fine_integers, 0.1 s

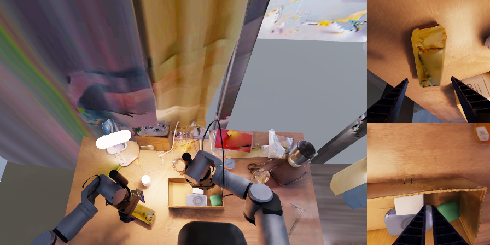R 379 -60 52, 0 -15 -99, 0 -99 15, 12. L 268 246 68, -10 -24 -97, 92 -39 0, 81. Camera 72 35 1328, 46 1 -89, 3 -100 0
37920,-5973,5178,29929,-45,-61,1225,26774,24630,6836,24852,16408,-3195,8115

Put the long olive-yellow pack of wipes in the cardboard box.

38101,-7185,5206,29354,-86,51,1240,26738,24540,6533,24890,16378,-3217,8128
